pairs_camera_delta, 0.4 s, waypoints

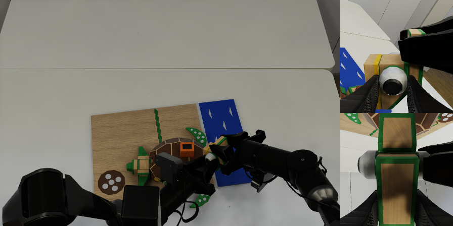R 121 76 993, -66 -17 73, -68 54 -50, 31. L 93 119 1007, 69 -53 50, 67 19 -72, 27. Camera 1082, 0 -58 -82

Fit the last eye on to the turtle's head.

R: position x=-2 y=+0 z=-1 rotation rx=-0.1 ry=-0.6 rz=-0.3 grip=-31 | L: position x=+0 y=-1 z=+1 rotation rx=+0.0 ry=-0.1 rz=-0.1 grip=+25
